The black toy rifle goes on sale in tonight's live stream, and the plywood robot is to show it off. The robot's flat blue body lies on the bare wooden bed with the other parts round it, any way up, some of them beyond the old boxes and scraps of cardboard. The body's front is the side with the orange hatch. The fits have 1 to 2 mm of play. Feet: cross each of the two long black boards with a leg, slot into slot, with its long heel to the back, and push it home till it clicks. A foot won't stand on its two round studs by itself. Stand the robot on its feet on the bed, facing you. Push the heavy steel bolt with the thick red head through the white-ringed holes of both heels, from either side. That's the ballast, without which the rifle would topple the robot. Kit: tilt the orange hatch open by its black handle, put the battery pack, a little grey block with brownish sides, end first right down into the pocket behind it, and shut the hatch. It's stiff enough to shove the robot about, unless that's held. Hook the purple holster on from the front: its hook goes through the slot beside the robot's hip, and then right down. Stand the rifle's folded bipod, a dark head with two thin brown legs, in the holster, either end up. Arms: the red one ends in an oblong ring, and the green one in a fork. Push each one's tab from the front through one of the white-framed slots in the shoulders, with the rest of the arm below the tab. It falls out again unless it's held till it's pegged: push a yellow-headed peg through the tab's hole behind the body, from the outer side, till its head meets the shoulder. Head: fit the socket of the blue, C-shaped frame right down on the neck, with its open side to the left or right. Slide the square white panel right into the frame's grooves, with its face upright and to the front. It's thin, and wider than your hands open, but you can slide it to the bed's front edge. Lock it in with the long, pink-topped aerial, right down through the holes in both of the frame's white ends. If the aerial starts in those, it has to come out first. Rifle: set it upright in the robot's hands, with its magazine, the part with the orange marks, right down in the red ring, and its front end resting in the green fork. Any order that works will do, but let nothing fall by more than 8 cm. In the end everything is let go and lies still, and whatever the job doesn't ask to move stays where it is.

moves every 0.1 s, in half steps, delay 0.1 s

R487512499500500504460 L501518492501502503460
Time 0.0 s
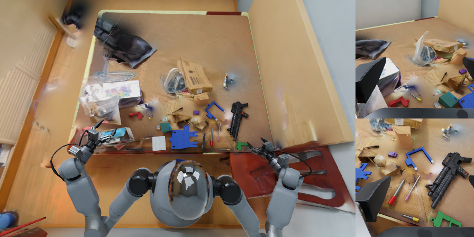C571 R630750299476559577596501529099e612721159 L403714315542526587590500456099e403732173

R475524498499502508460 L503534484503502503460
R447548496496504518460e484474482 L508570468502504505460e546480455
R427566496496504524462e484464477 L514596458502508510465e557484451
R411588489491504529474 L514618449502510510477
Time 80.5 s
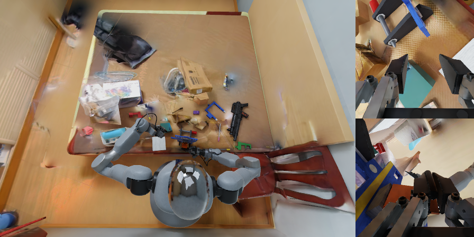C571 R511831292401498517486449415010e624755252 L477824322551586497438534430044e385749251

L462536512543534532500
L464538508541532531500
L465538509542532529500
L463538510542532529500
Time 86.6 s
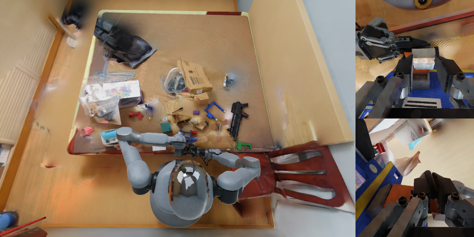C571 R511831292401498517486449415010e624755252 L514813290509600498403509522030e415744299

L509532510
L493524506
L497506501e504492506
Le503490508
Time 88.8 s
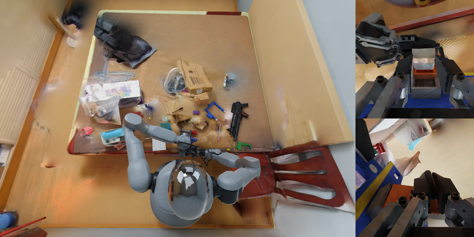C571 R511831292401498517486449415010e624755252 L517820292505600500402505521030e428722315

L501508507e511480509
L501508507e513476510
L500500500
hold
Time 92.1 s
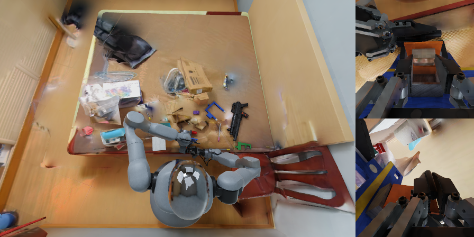C571 R511831292401498517486449415010e624755252 L518825298505600500402505522030e431718317

L500500500500500500514
L500500500500500500512
hold
L499482502
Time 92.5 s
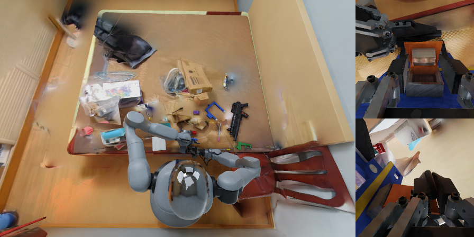C571 R511831292401498517486449415010e624755252 L518825298505600500402505522042e431718317

L497464501
L496426505497496497500
L493400506492490494500
L490378513487482490500
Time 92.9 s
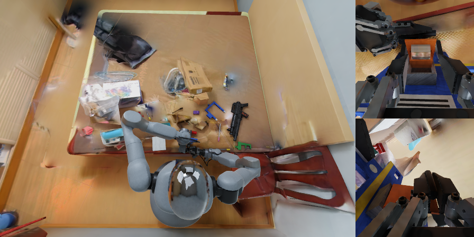C571 R511831292401498517486449415010e624755252 L516815298506600497402506518043e426713316

L488370512484476486500
L482372520481466485500
L478380521475460482500
L473408525472456479500
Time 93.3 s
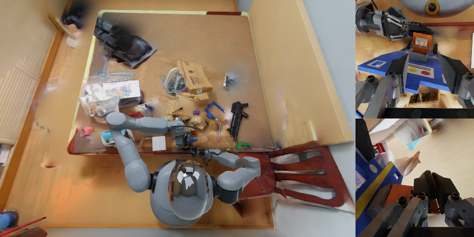C571 R511831292401498517486449415010e624755252 L513790299517597484401516495043e410704309

L473434527470454478500
L471458526468452479500
L473472527468452479500
L471486526468452479500
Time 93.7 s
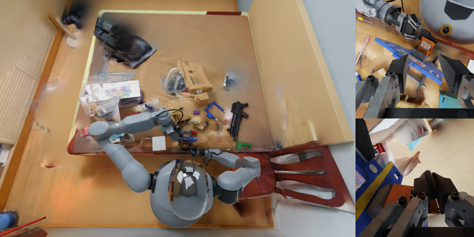C571 R511831292401498517486449415010e624755252 L507777304539588472413525458043e392704294

L469492526468452479500
L469506526468452479500
L469516526468452479500
L468542523467450481500e466536428
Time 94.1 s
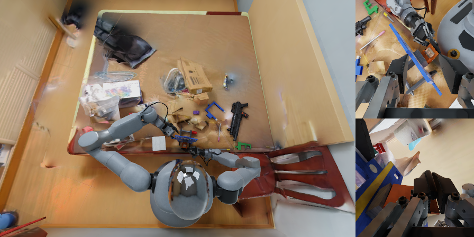C571 R511831292401498517486449415010e624755252 L502776308562572470437523426043e381708279

L466564522467450481500e474538436
L472592518469458482500
L474616519473464486500
L477614512478472490500
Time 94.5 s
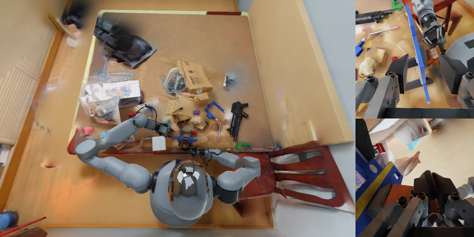C571 R511831292401498517486449415010e624755252 L496790313580557479468511406043e377715268

L481596509484478493500
L487566510490484493500e507538494
L489548504493490497500e505534494
L495522506
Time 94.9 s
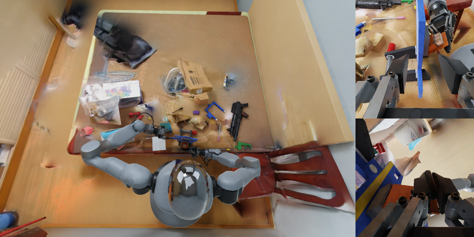C571 R511831292401498517486449415010e624755252 L493808314585550485482502402043e378721267

L499504506
L502498505
L503498503
hold
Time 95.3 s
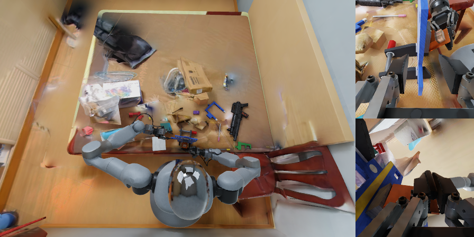C571 R511831292401498517486449415010e624755252 L493809314586550486483501401043e378723267

hold
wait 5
L512506497500500500487
L525512494500500500487
L535520489500500500491
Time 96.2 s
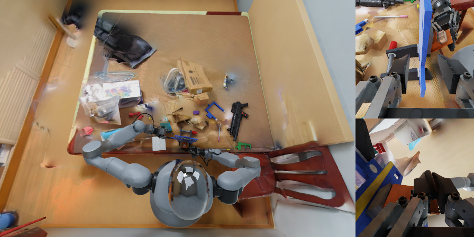C571 R511831292401498517486449415010e624755252 L494810315586550487483502401036e379724268

L539524487
L540524485
L537524486
L532522488
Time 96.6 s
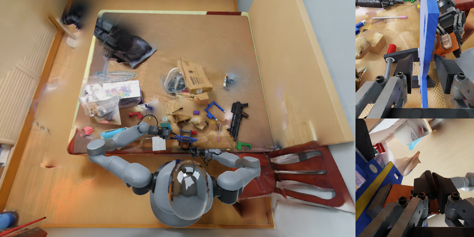C571 R511831292401498517486449415010e624755252 L503814314586549487484503401031e381728271

L526520490
L511514494e507518499
L502508495e501512494
L496502498
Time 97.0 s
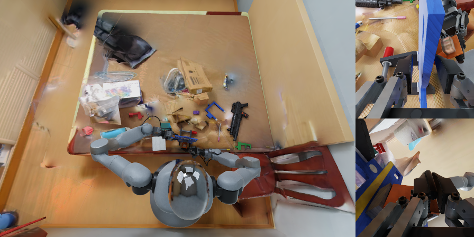C571 R511831292401498517486449415010e624755252 L507817312586549487483502401031e383731273

hold
hold
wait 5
L500502500500500500469
L500502500500500500469
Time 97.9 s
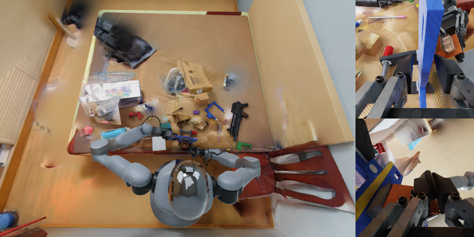C571 R511831292401498517486449415010e624755252 L507817312586550487483502401025e383731272

L500500500500500500481
L500500500500500500493
L500500500500500500493
L500500500500500500493
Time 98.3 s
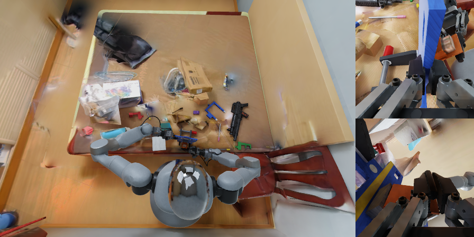C571 R511831292401498517486449415010e625755252 L507817312586550487483502401008e383731272

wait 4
R501496503486500502491
R500490504472500503491
R501484507470500504491
R500480509471502507491e511498476
R501480512471502507491e509500475
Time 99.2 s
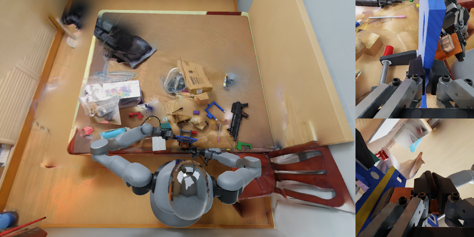C571 R511830292401500517488433427010e626754251 L507817312586550487483502401008e383731272

R502480514471502507491
R502480514471502507491
R502480516469502506491
R503480519469502506491
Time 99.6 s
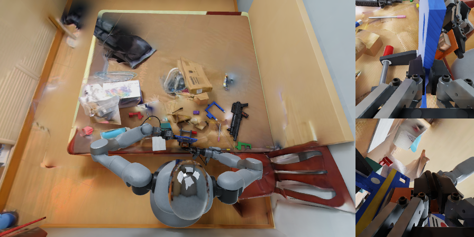C571 R511827293401500517491417444010e627753249 L507817312586550487483502401008e383731272

R503482519472500505491
R502482521472500505491
R504484521472502505491
R504484521472502505491
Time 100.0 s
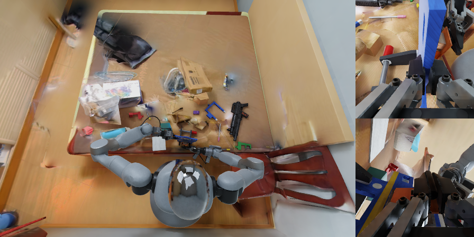C571 R512825295401500517494406465010e628752249 L507817312586550487483502401008e383731272

R505486524471502507491
R505488524471502507491e502500496
R504488526472502505491e502500495
R506488527486502502491
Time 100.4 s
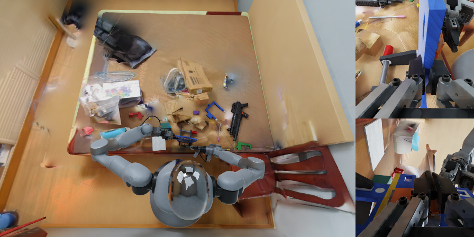C571 R512823298401500517498401488010e628751250 L507817313586550487484502401008e383731272

R505488528
R505484533
R505486528
R503490519 L502500495
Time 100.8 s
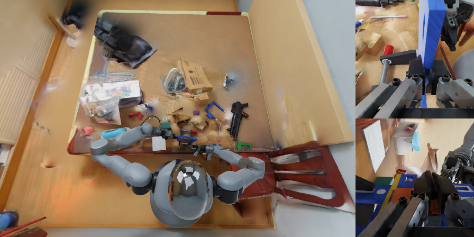C571 R512822299401501516498400493010e629751250 L506817313586550488484503401008e383731272

R502494510 L501500492
R501498503 L501500492
R501500498 L501500492
L502500495
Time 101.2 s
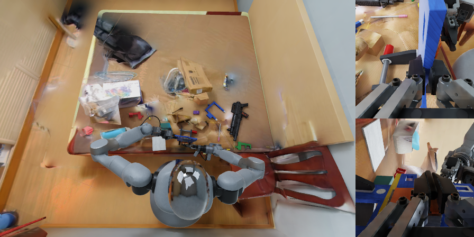C571 R512822299401500517498400492010e629751250 L506817313586550487484503401008e383731272

L502500495
R503498503 L502500495
R503498503 L502500495
L502500496
L502500496
L502500496
L500500496
L500500496
R502496510
R503494517
R505490524
R504488530 L500500496
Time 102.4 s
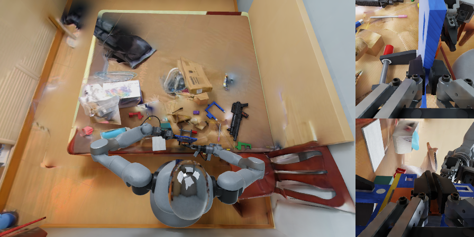C571 R512822299401500517499400492010e628751250 L507817313586550487484502401008e383731272

R504488535 L500500496
R506488536 L501502494
R504490526 L500502491
R502494514 L500502489
